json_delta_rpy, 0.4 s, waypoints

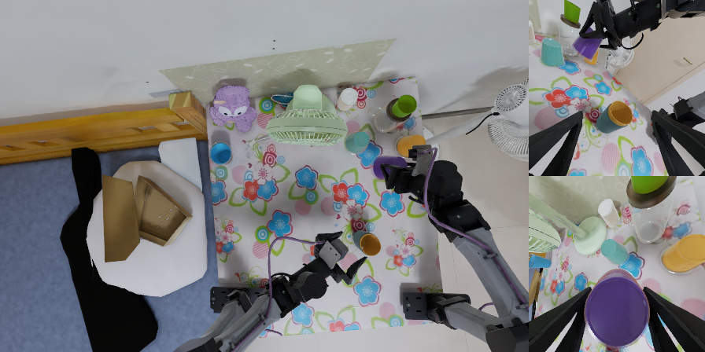R 424 -147 162, 56 37 -74, 10 -92 -38, 64. L 196 -18 179, 50 -81 -31, -65 -58 49, 89. Camera 329 162 1057, 7 7 -99, 1 -100 -7

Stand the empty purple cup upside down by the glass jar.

{"right": {"position": {"x": 54.0, "y": -13.0, "z": -40.3}, "rotation": {"roll": -20.9, "pitch": 3.1, "yaw": 3.7}, "grip": 0.69}, "left": {"position": {"x": -16.9, "y": -18.4, "z": -23.1}, "rotation": {"roll": 19.1, "pitch": -10.2, "yaw": -6.6}, "grip": 1.00}}
